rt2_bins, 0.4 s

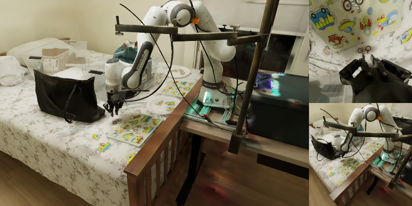R 480 393 51, 10 -1 -100, 35 94 3, 28. Camera -228 1201 718, 41 -77 -49, -88 -47 0

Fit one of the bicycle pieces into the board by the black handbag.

0 128 128 128 128 128 128 174
